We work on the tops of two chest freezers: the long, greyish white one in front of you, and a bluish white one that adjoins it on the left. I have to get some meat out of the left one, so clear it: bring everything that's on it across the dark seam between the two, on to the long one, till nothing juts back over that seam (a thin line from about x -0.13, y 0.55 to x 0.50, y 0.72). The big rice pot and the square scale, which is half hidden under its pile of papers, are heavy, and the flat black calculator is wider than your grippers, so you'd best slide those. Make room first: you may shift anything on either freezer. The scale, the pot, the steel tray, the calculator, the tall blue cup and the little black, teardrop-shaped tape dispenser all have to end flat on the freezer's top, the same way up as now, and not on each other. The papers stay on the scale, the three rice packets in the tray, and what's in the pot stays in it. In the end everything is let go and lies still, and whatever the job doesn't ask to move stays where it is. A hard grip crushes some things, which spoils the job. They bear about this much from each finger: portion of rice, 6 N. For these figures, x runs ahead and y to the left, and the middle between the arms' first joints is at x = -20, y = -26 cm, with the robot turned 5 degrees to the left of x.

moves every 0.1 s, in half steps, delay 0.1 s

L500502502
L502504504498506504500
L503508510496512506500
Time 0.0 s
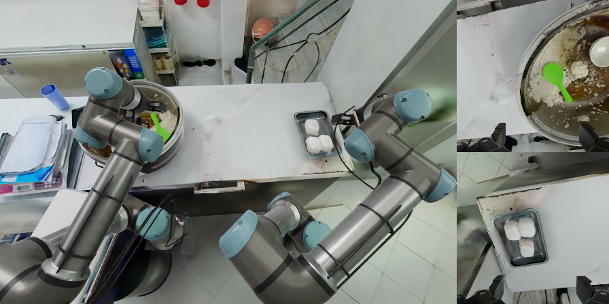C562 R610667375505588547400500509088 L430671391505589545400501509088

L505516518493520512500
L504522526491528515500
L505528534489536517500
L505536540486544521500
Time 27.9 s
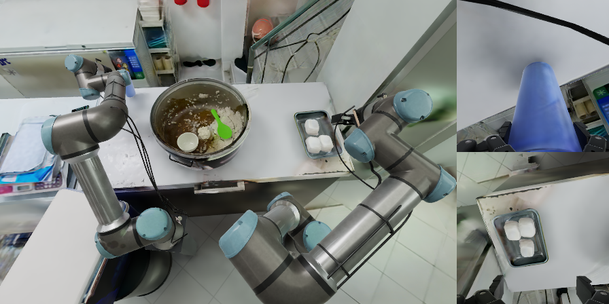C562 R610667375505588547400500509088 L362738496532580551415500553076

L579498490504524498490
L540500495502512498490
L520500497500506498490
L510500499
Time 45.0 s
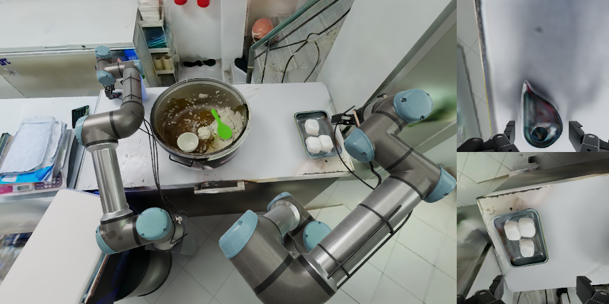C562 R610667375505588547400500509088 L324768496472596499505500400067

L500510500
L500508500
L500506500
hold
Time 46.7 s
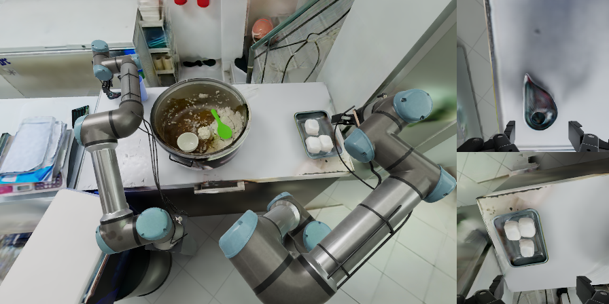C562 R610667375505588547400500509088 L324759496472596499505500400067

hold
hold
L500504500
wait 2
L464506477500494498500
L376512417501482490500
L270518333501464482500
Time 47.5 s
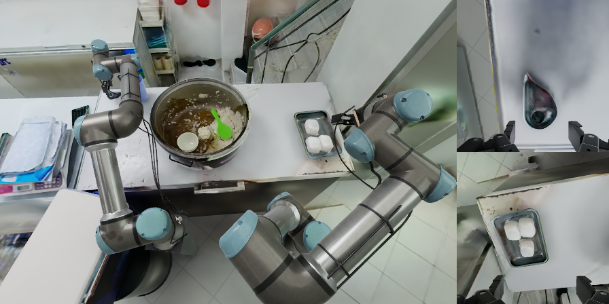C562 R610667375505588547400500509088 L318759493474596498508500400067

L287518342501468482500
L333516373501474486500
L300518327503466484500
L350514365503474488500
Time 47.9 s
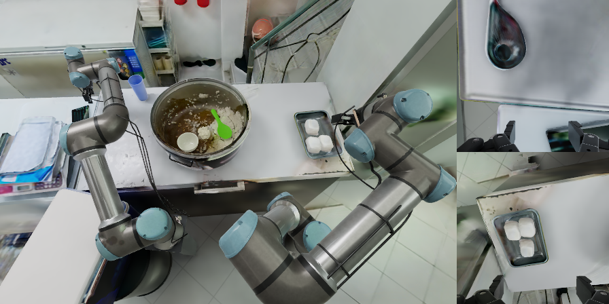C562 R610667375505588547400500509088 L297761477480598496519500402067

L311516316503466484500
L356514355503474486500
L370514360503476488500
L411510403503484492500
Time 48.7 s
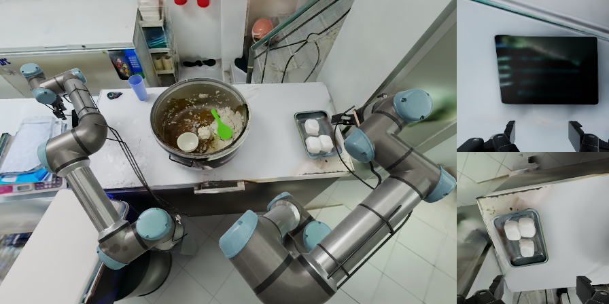C562 R610667375505588547400500509088 L270762450488599496536500407067

L496506496
L498504498
hold
hold
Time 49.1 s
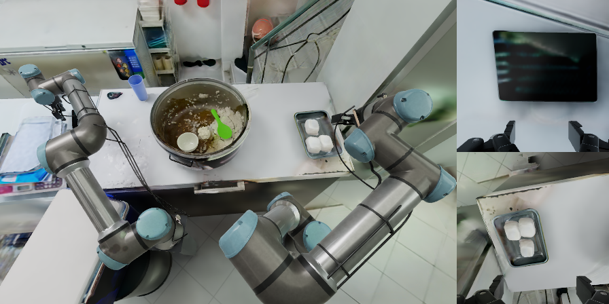C562 R610667375505588547400500509088 L269763450489599496536500407067

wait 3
L500512500500500502500
L500524500498500504500
L500530500
L500536502
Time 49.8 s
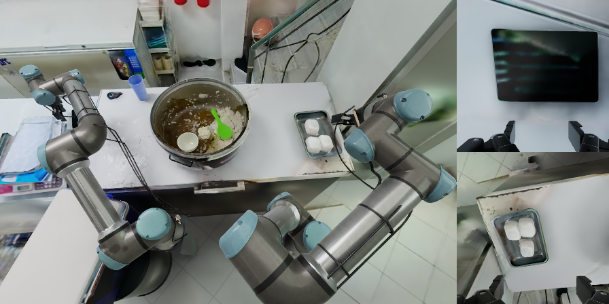C562 R610667375505588547400500509088 L269765450488599495536500407067

L500540502
L500546502
L512538505
L523526510500504500500
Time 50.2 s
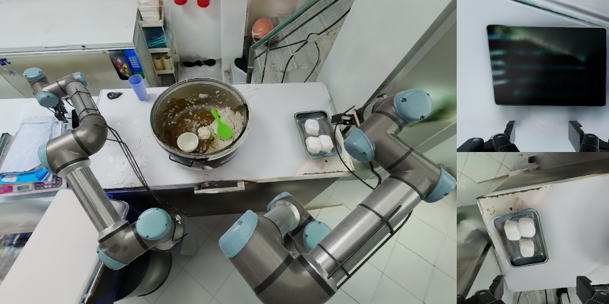C562 R610667375505588547400500509088 L269769450487599495536500407067

L535516513
L541506517502506500500
L543494519502506500500
L545494521502506498500
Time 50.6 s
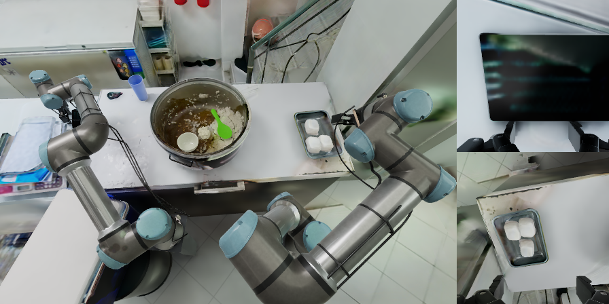C562 R610667375505588547400500509088 L274772452488599495534499406067

L547492521502506498500
L537492517
L539492517502506498500
L539492517502508498500
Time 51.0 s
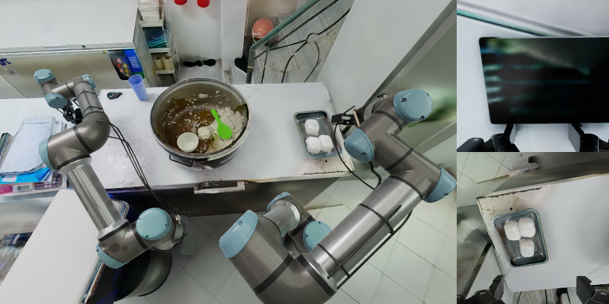C562 R610667375505588547400500509088 L278772453488599496532500405067

L543492517502510498500
L545492519502510498500
L547494519502510498500
L547494519500510498500
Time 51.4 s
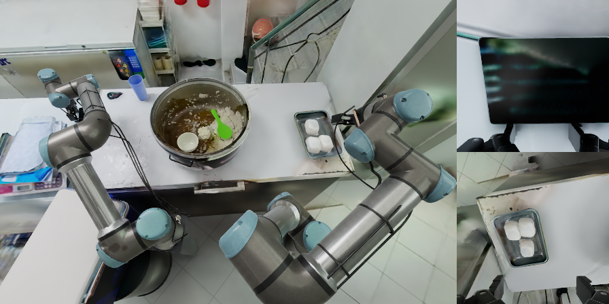C562 R610667375505588547400500509088 L284772456489599497528500404067

L547494519500510498500
L543492519500510498500
L545492517502510498500
L545492517502510498500
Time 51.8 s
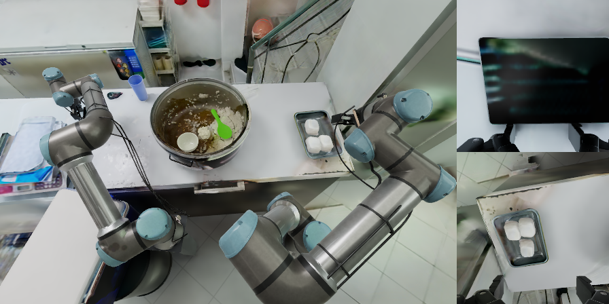C562 R610667375505588547400500509088 L289772457490599497525499403067

L547492515502512498500
L549492516502512496500
L549494516502512496500
L549494516502512496500
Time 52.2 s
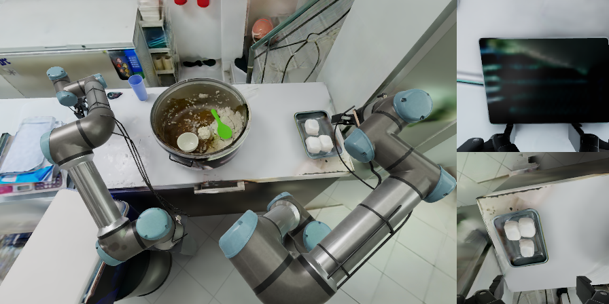C562 R610667375505588547400500509088 L294772459491600498520500402067

L549494516502510498500
L541494515500508498500
L541492513500508498500
L541492513500510498500
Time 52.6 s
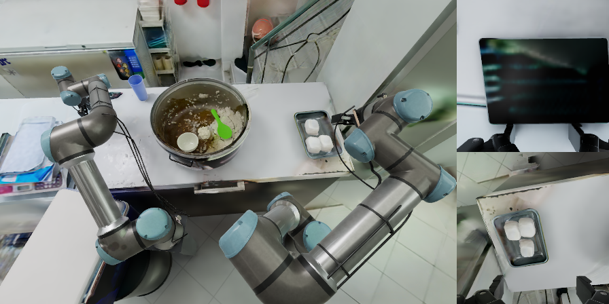C562 R610667375505588547400500509088 L299773461492600498516500401067

L545492511502510498500
L547492512502512498500
L549494512502512496500
L549494512502512496500
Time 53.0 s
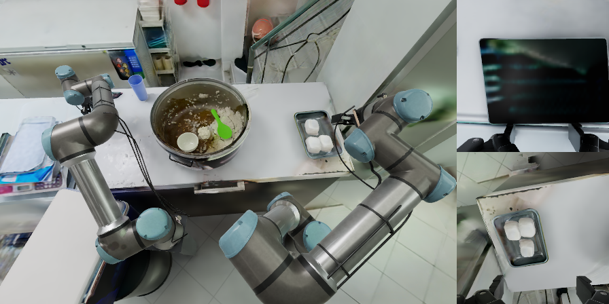C562 R610667375505588547400500509088 L305772462493600499512500401067

L549494514500510496500
L541494511500508498500
L521450508504506500500
L502408504508504505500
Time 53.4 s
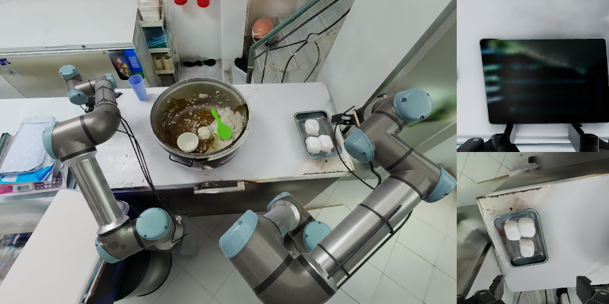C562 R610667375505588547400500509088 L310772463495600499508499400067

L486370503510502507500
L476344500511502509500
L468330498511500509500
L464320497513500509500
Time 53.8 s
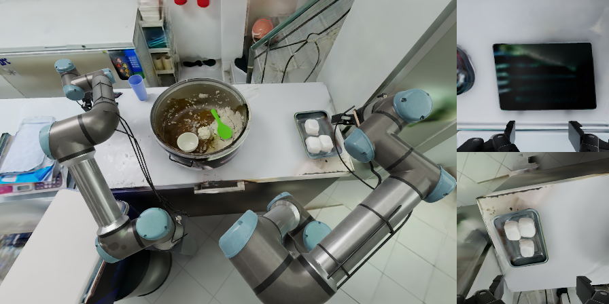C562 R610667375505588547400500509088 L308758464492600503507503400067

L472360498512500507500
L472358498512500507500
L472356498511500509500
L468342498511498509500
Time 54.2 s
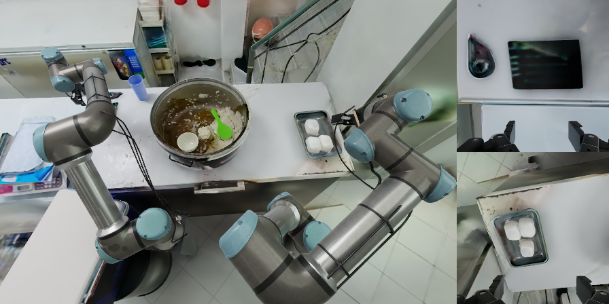C562 R610667375505588547400500509088 L305738464489599508507509401067

L466330497513498509500
L472364496510498507500
L480404497508500505500
L488440497
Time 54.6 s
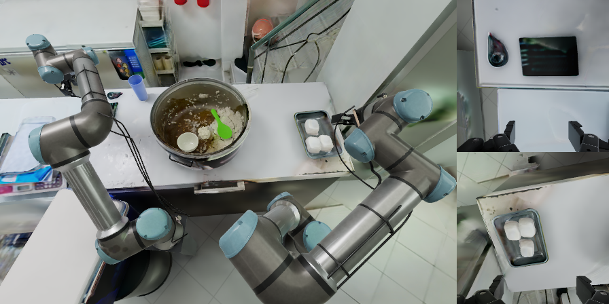C562 R610667375505588547400500509088 L301723463486598512507513401067

L494466498
L496480498
L498486498
L500490498
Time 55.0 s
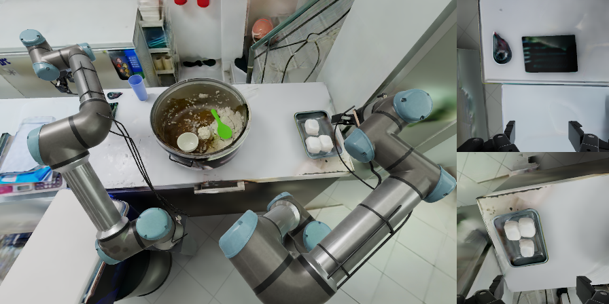C562 R610667375505588547400500509088 L301720463486598513507514401067

L500494500
hold
hold
hold
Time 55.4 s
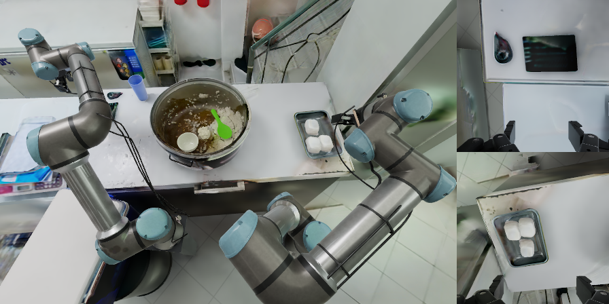C562 R610667375505588547400500509088 L300718463485598513507514401067

hold
L477504488
L411510451504498496500
L318518390510498495500
L329522395510498495500
L252528331517500493500
L306524361514500495500
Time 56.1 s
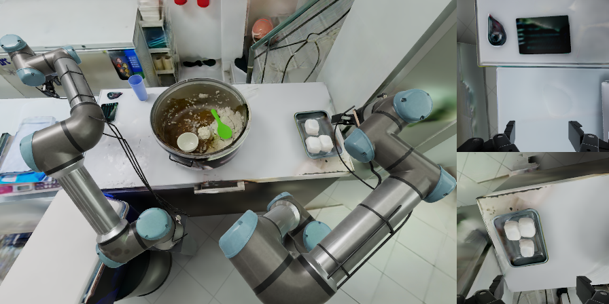C562 R610667375505588547400500509088 L282720452487598517508518402067

L241528288520500497500
L298522329516500499500
L349518367512500499500
L304522299518500501500
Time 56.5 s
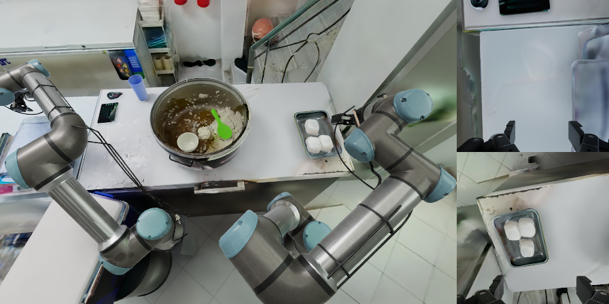C562 R610667375505588547400500509088 L255722431488596524508525404067

L349518340514500501500
L292522250520500505500
L338518298516500505500
L317520240519500509500
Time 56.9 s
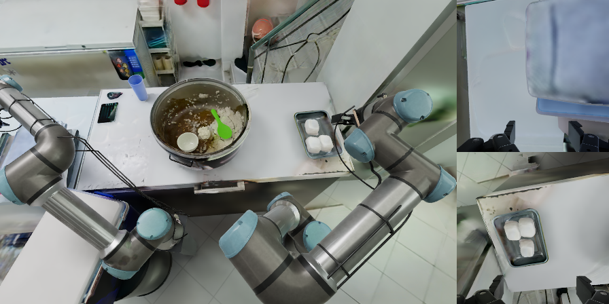C562 R610667375505588547400500509088 L234723408487594531508532406067

L364516299514500507500
L364518277515500509500
L390516307511500509500
L420514356510500507500
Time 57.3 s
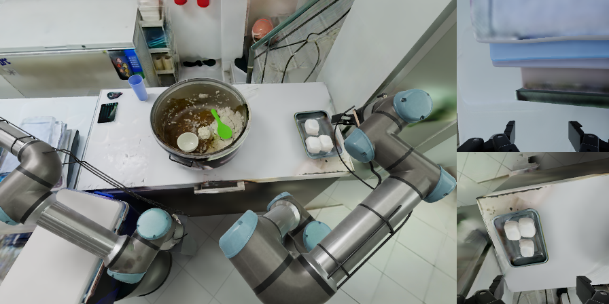C562 R610667375505588547400500509088 L217724382484592537506538408067

L451512406506500504500
L474510448
L488508475
L493508489
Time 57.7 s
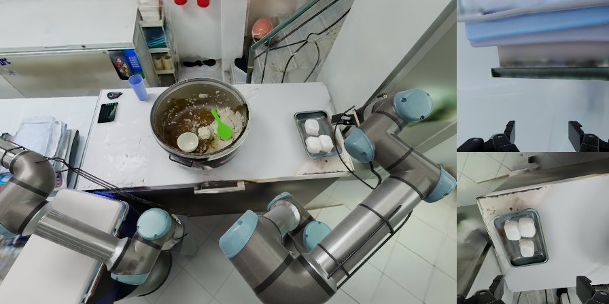C562 R610667375505588547400500509088 L211725371482590539506541409067

L496508496
L498508498
L500506500
L502504500
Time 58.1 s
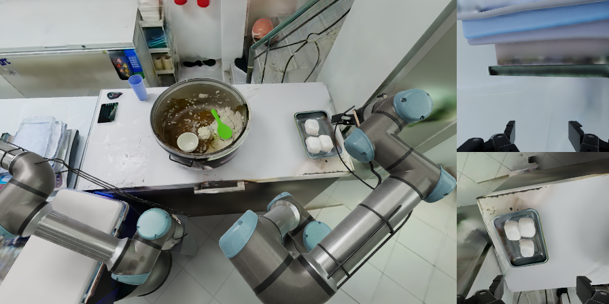C562 R610667375505588547400500509088 L211726370482590539506541409067

hold
hold
hold
hold
L500496502
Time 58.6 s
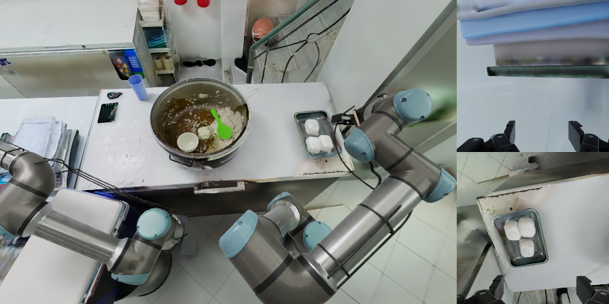C562 R610667375505588547400500509088 L211726370482590539506541409067

L500494502
L500494502
L500494502
L500494502
L498496500
hold
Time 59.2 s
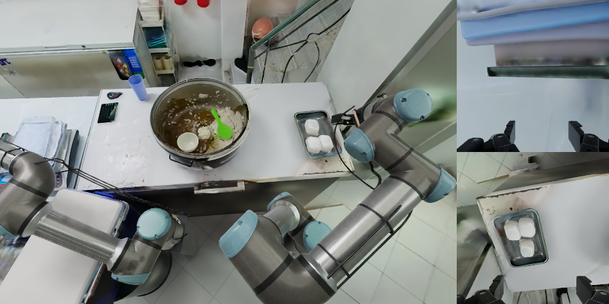C562 R610667375505588547400500509088 L211726370482590539506541409067

hold
hold
hold
L500506498
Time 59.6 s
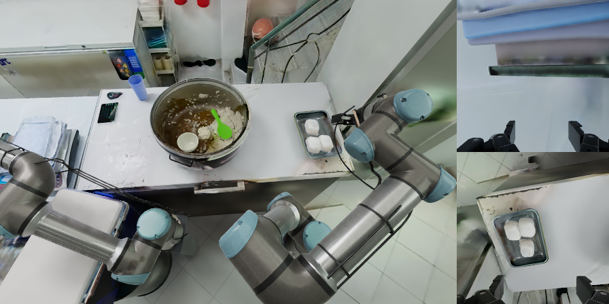C562 R610667375505588547400500509088 L211725370482590539506541409067

L500506498
L500506500
L512572501499500492500
L542692503500500476500
L562750501498500468500
L558720500500500470500
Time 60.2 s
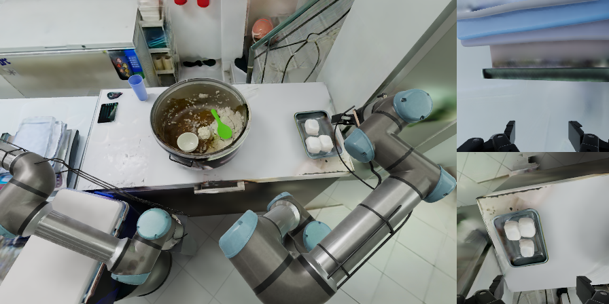C562 R610667375505588547400500509088 L213738371487591539507540409067

L546656499500500478500
L528590498501500488500
L516546499500500494500
L508522501
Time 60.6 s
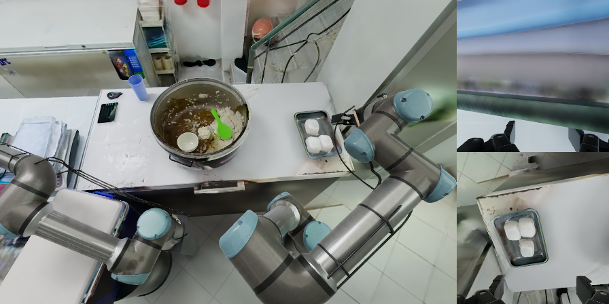C562 R610667375505588547400500509088 L218756371495592539511539409067

L504510500
L502504500
hold
hold
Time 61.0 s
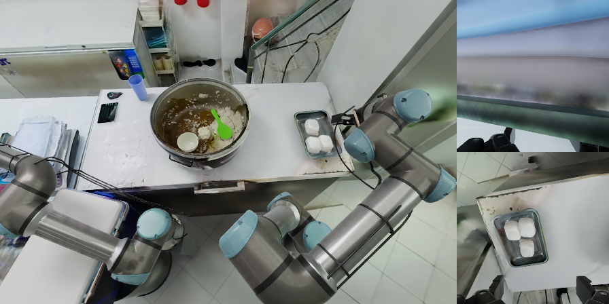C562 R610667375505588547400500509088 L219758370495592539511539409067

L498496500
L498496500
L498496500
L498496500
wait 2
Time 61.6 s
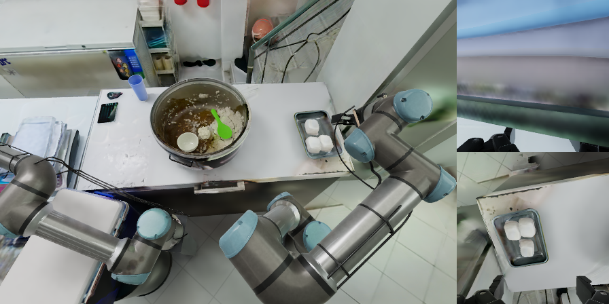C562 R610667375505588547400500509088 L219757371495592539511539409067

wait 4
L514500501500502496500
L526500504501504492500
L530500504501504492500
L532494504501504490500
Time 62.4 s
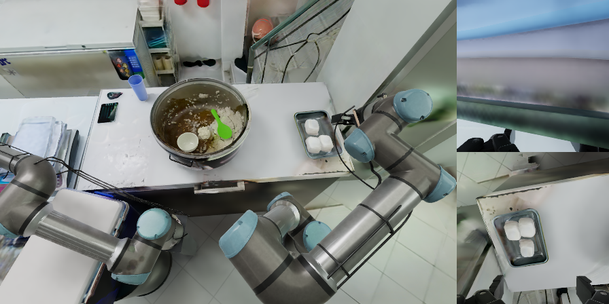C562 R610667375505588547400500509088 L221758370498592539511539409067

L528490504501504492500
L528488506501504492500
L528488506503504492500
L528488506503502492500
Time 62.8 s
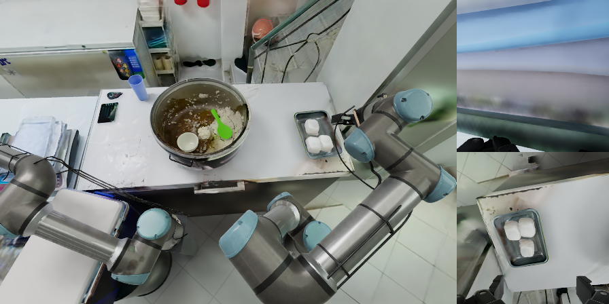C562 R610667375505588547400500509088 L224758370502592539511539408067

L528488506502502494500
L528488506502500494500
L529490508503500492500
L533490510503500492500
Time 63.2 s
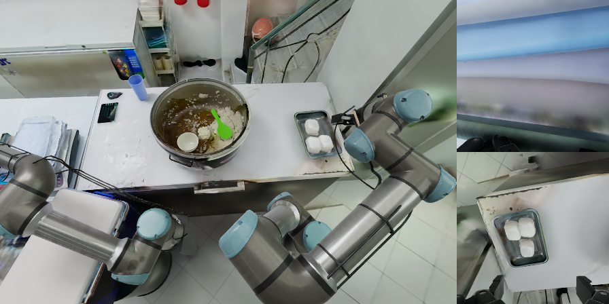C562 R610667375505588547400500509088 L226758370504592539512539409067

L535490513503502490500
L537490513503502492500
L539490515503500492500
L541490515502500494500
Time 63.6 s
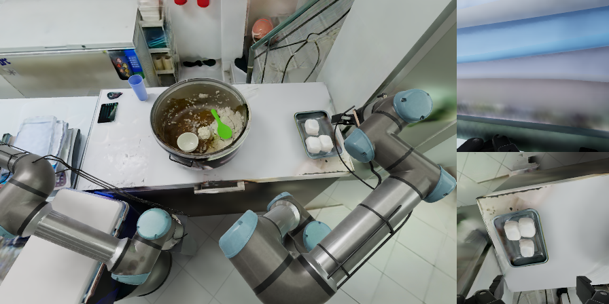C562 R610667375505588547400500509088 L228757370506592540513539409067

L549490516502500494500
L557488518502498494500
L569488521502498494500
L563488521
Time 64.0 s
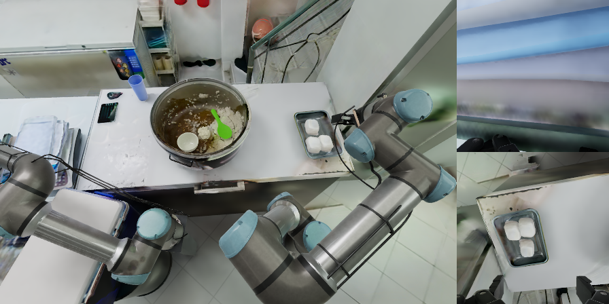C562 R610667375505588547400500509088 L230757370506592540514539409067

L574486526
L582486530
L584486530
L580488536
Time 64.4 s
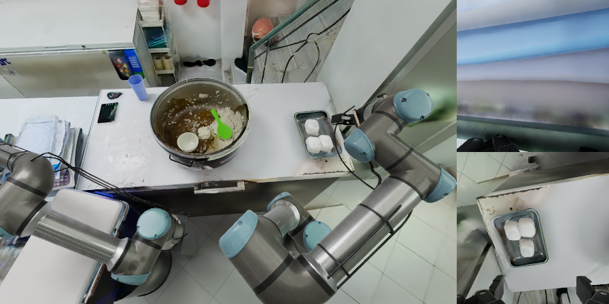C562 R610667375505588547400500509088 L233757370506592540514539409067

L584486536
L586486534
L585484538
L595486543
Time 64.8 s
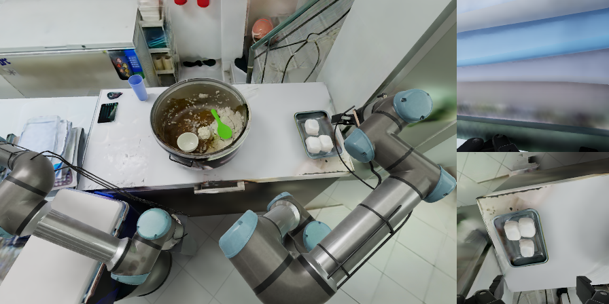C562 R610667375505588547400500509088 L235757370506592540515539409067

L589484543
L601484544
L601482546
L601482546
